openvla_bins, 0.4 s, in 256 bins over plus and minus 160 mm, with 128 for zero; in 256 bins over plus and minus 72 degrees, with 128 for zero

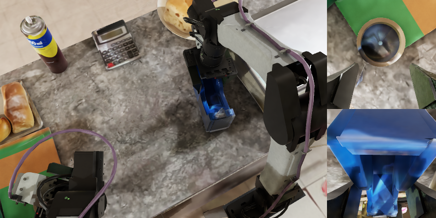R 130 -66 824, 0 34 94, 97 -23 8, 66. L -242 220 714, -70 14 70, 18 -91 37, 86. Camera 825, 0 -37 -93

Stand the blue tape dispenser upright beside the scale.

128 127 127 128 128 128 161 128 128 128 128 128 128 255
